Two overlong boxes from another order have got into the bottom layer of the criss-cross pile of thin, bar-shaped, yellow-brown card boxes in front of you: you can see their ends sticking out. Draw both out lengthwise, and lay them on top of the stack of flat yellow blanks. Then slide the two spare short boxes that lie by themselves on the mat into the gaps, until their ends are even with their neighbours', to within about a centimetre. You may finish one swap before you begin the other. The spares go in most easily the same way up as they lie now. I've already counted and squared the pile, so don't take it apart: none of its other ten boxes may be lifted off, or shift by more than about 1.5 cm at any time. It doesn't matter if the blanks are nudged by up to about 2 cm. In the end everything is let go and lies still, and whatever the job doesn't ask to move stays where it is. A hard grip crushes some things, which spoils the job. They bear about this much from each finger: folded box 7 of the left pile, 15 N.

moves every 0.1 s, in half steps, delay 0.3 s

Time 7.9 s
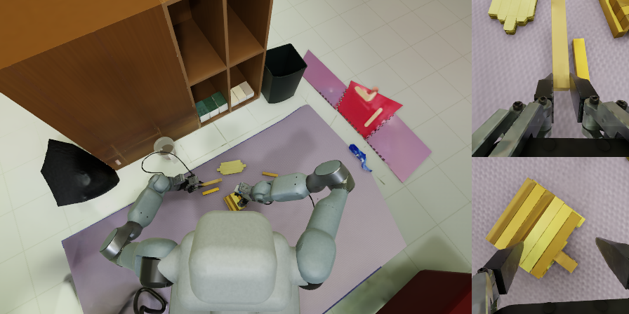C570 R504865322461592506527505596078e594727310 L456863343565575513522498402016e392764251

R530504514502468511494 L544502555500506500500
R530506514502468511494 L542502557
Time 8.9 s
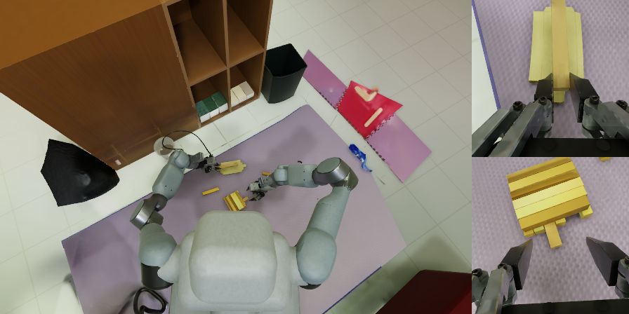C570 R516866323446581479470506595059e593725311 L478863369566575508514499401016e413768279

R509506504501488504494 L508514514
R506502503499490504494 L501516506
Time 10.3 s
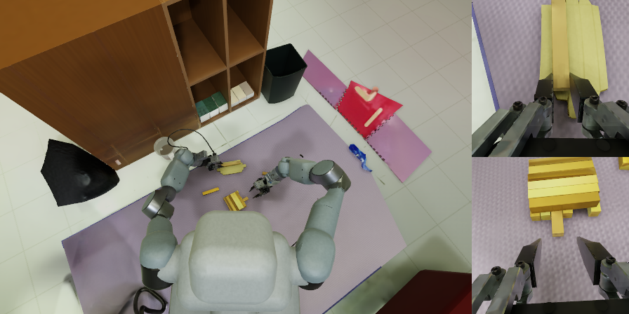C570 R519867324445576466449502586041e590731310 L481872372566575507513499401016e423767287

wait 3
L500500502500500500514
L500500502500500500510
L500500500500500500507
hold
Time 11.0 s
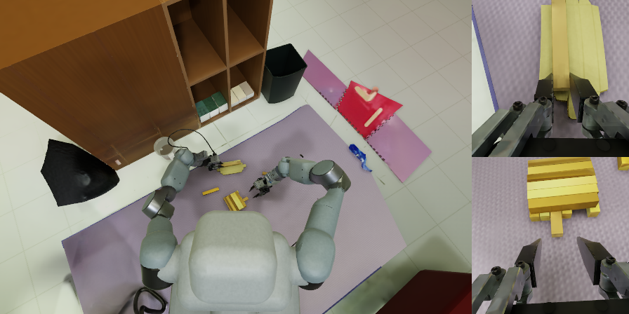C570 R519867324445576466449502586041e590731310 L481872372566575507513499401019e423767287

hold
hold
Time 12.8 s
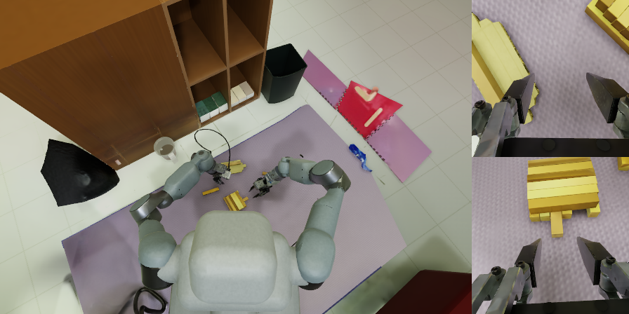C570 R519867323445576466449502586041e590731310 L486864346527596491460502408058e411765282

L526494452506530522511
L526496448504530521508
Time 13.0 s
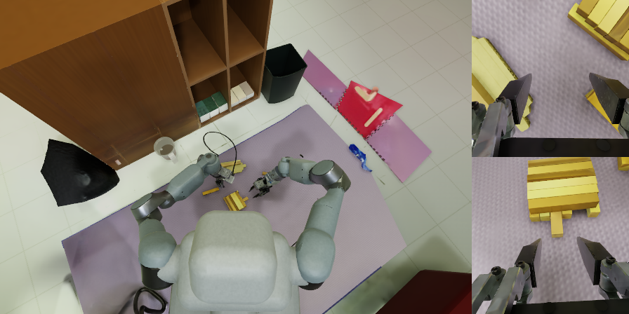C570 R519867323445576466449502586041e590731310 L488864341518598490451500413065e412765283

L526496450506530522512e524486535
L526496452506530522508e527482540
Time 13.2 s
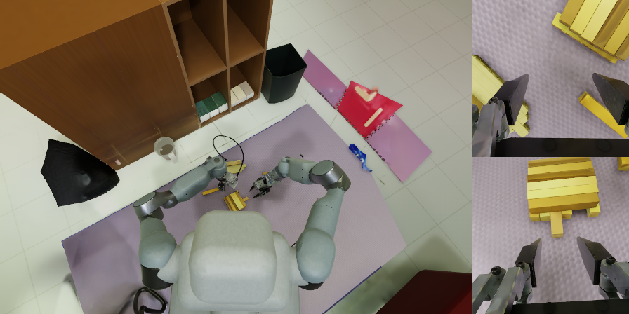C570 R519867323445576466449502586041e590731310 L491864336509599491442498419072e414765285

L519496453506530524511
L519496453506528522508
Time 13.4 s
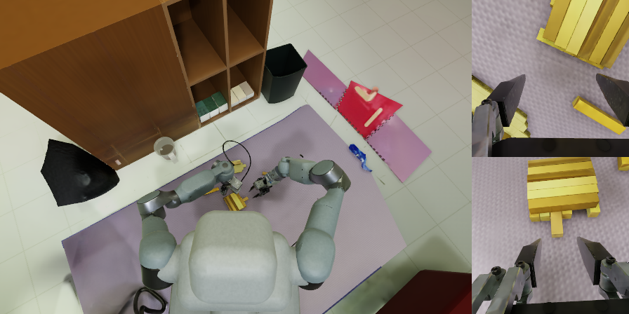C570 R519867323445576466449502586041e590731310 L493864330500600492434494425078e417764288

L514498470504518513505
L513498476502516511508e524482531
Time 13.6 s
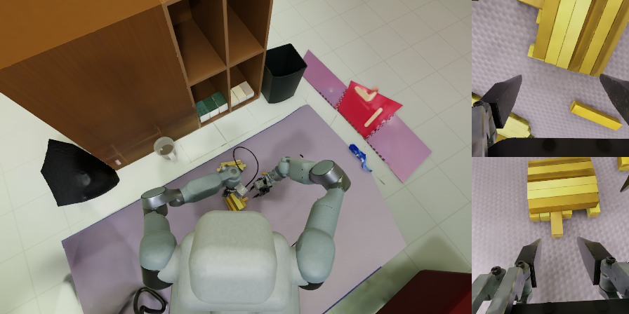C570 R519867323445576466449502586041e590731310 L495864326490599495427490432085e420763291

L506498479504516513507e527476538
L510498478504516513505
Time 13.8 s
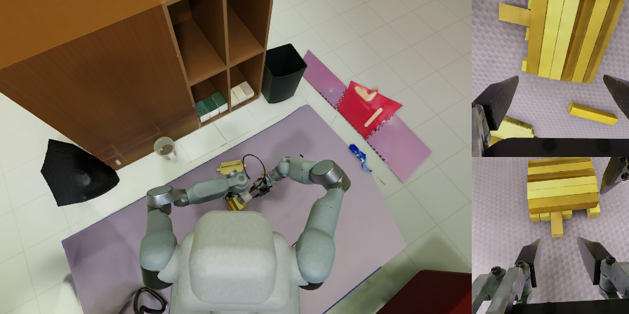C570 R519867323445576466449502586041e590731310 L497864321485599497423487438089e424762294

L506500481502512509500
L505498487501510506506
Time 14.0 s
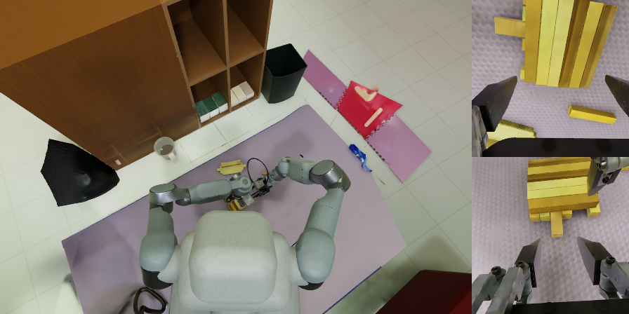C570 R519867323445576466449502586041e590731310 L498863319481598500420484442095e426761296

L502498488500508508506e522484523
L508498489503508507500e526480525
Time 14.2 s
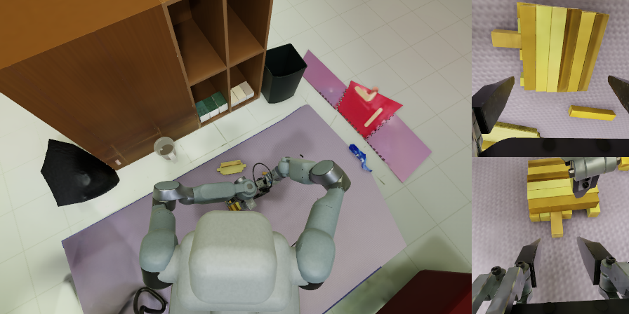C570 R519867323445576466449502586041e590731310 L499863317478597501418482446096e429760298

L503498494505508507500
L500500490503508507500
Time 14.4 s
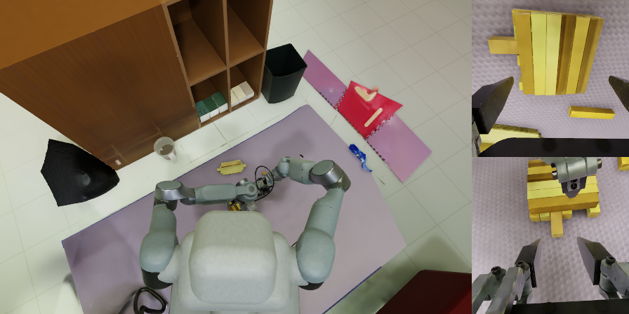C570 R519867323445576466449502586041e590731310 L500863315475597501417479448100e431759299

L504500489501508506500
L503498494e514490513
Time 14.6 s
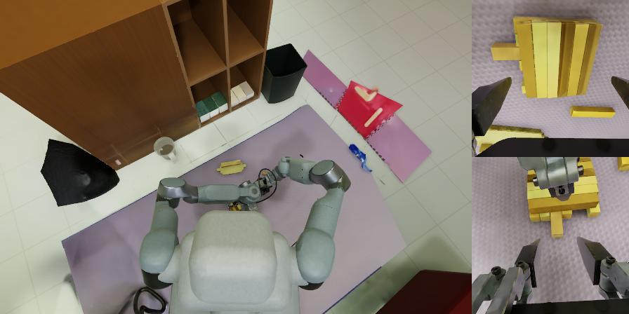C570 R519867323445576466449502586041e590731310 L500863314473596504416478450101e433758301

Le506488511
L497498507
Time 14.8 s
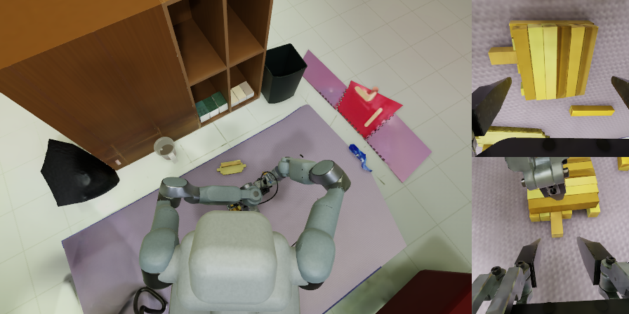C570 R519867323445576466449502586041e590731310 L500863312471596505415477453101e435758302

hold
hold
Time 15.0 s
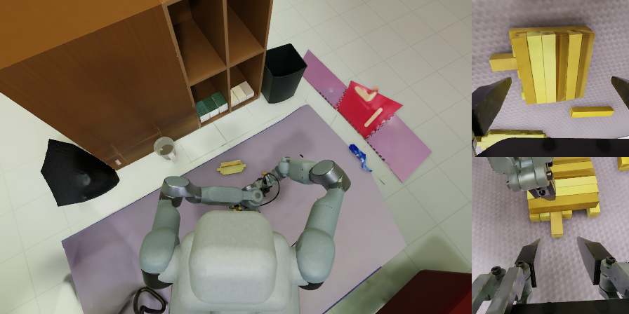C570 R519867323445576466449502586041e590731310 L501863312471595505415476453101e436757303

hold
R489520494500498500495 L500518500500494500500
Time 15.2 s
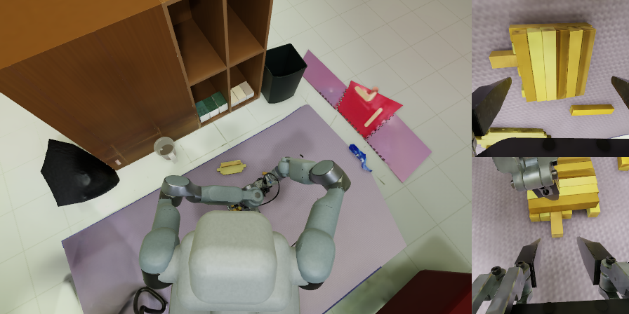C570 R519867323445576466449502586041e590731310 L501863313470595505415476453101e436757303

R480540490500498500495 L500536498500488500500
R473544483500498500494 L499540494500490500500
R476538485500500498494 L499532496
R476530487502500498494e491532486 L497524495
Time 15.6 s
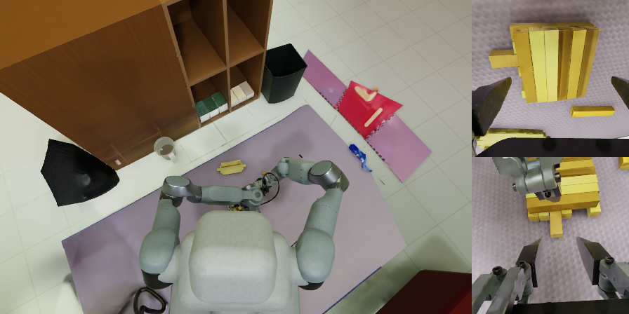C570 R517870322445576465448502586037e587734310 L501866313470595505417477450101e437758302

R476524487502500500494e495530485 L493520495
R483512493500502502494 L495512495e502498502
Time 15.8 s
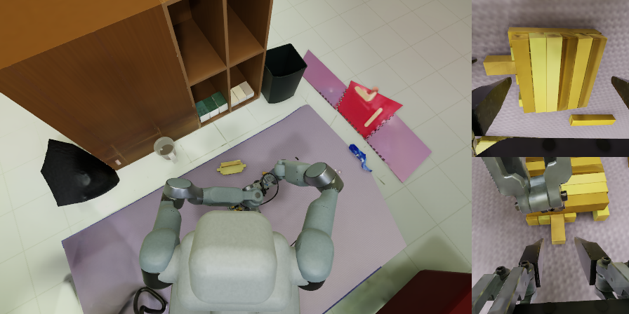C570 R514874321446576465448502585033e585737309 L500870312470595504418477448101e438760300

R496506499500500500494 L494504497e501494506
R501502504500500500494
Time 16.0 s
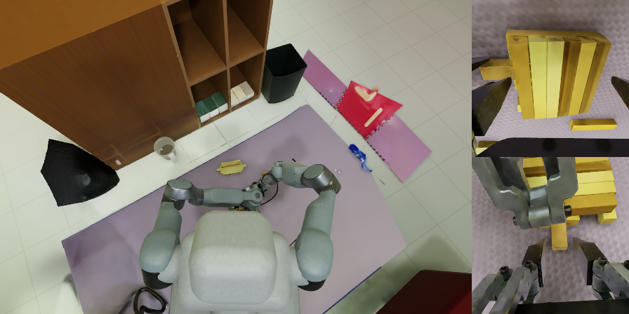C570 R511877319446576465448502585030e584740308 L500872312471595504418477448101e438760300

R502500500500500500494
R500500500500500500494
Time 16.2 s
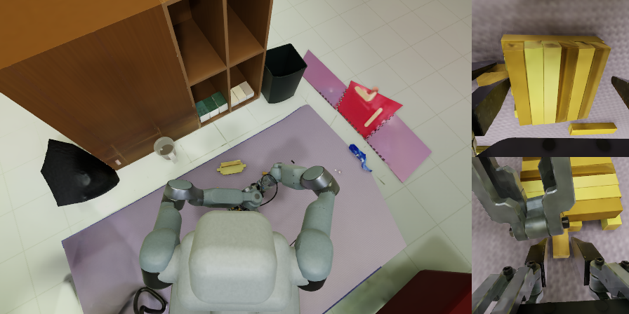C570 R511877319446576465448502585026e583741308 L499872311470595504418476448101e438760300

R500500500500500500494
R504500503500500498494
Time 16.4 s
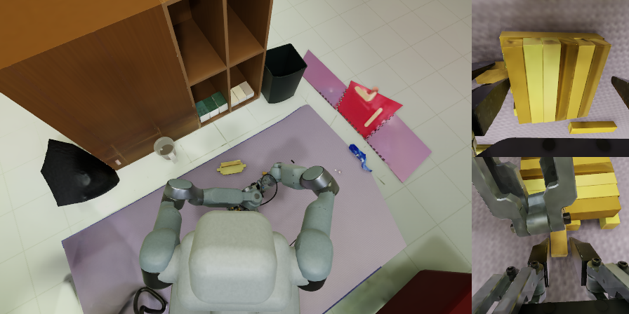C570 R511877319446576465448502585022e583741307 L499872312470595504418477448101e438760300

R502500500500500498494
R502500500500500500494
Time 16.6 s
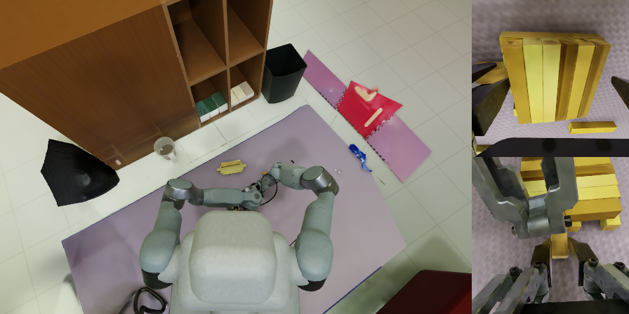C570 R511877319446576465448502585018e583741307 L499872312470595504418477448101e438760300

R502500500500500500495
R502502500500500500495
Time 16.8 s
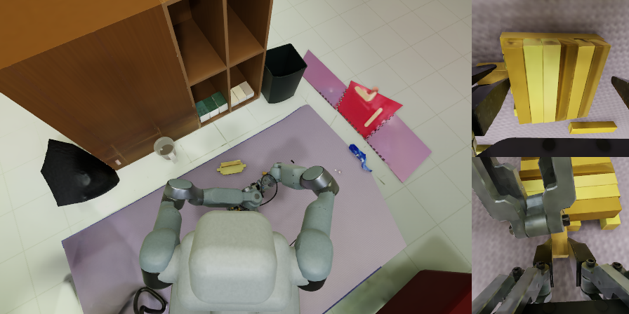C570 R511877319446576465448502585017e583741308 L500872312470595504418477448101e438760300

R521500508500500500507
R538500515
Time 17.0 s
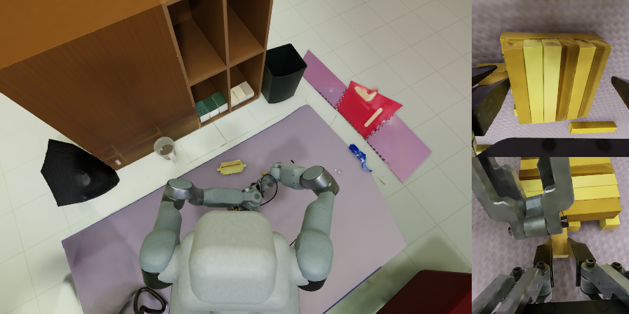C570 R511877319446576465448502585016e583741308 L500872312470595504418477448101e438760300

R553502522
R552502524
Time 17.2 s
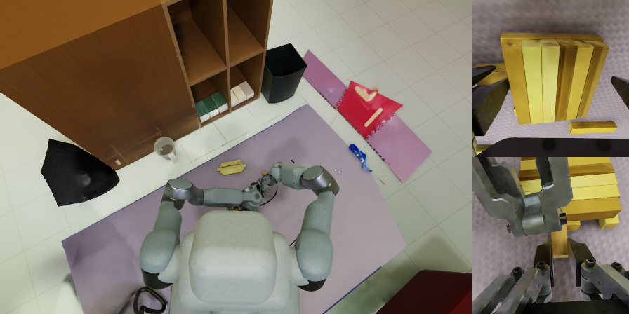C570 R512877319446576465447502585016e584741307 L500872312470595504418477448101e438760300

R557502529e518516481
R561502534e516520479
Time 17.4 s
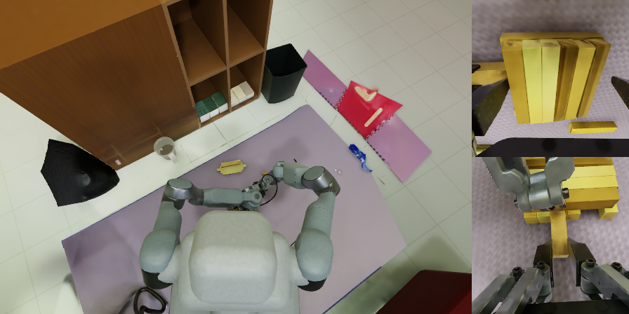C570 R517877322446576465447502585017e585741307 L500872312470595504418477448101e438760300

R562502538
R560502538
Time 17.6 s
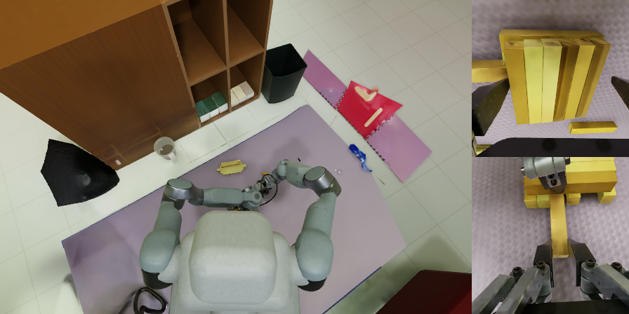C570 R523877324446576464447502584017e586742306 L500872312470595504418477448101e438760300

R554492539 L506488503
R543480539 L509476506
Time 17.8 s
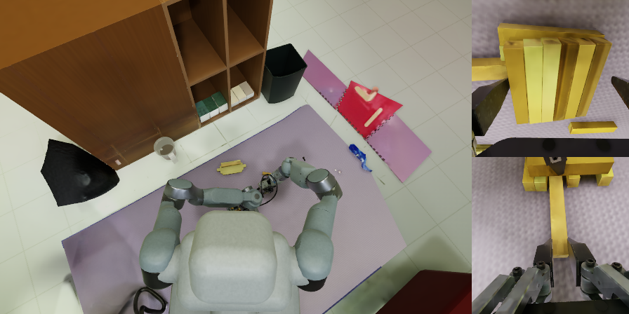C570 R529877327446576464447502585017e587744304 L500872312470595504418477448101e438760300

R521460539 L509454508
R506444544e530474502 L505436507
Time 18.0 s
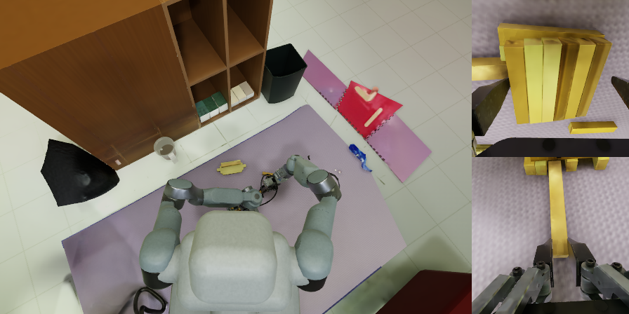C570 R535877331446576464447502585017e587745303 L499872312470595504418476448101e438759301

R484448552502506500500e522482500 L490456510498488487496
R462458560501516504500 L477482512496476479500e423484497
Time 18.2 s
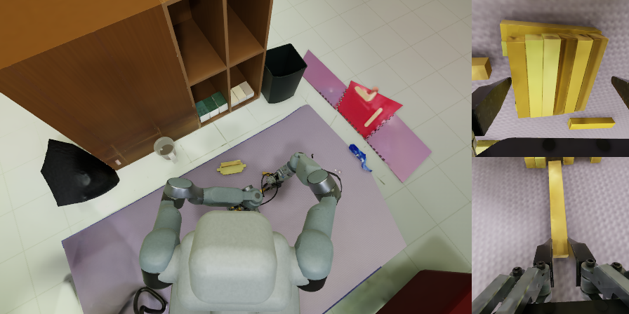C570 R538874334446576464448503585017e588744304 L500868312470595504418476448101e437758302

R454476556502516502500 L461496513496470479494e412488483
R456488559502516500500 L466496516498470477494
